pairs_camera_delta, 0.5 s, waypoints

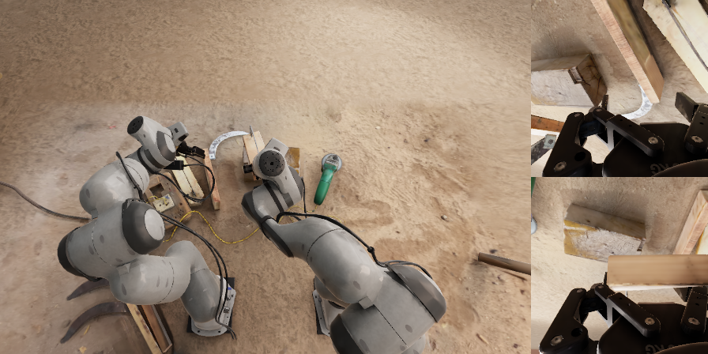R -16 -42 1050, -10 -2 99, -97 22 -9, 82. L -302 -88 1192, 33 23 91, -93 -7 36, 88. Camera 1220, -2 -49 -87

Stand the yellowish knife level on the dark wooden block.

R: position x=+199 y=-17 z=+15 rotation rx=+2.7 ry=-0.7 rz=+1.0 grip=-41 | L: position x=-73 y=-45 z=+38 rotation rx=-15.4 ry=-11.1 rz=-12.0
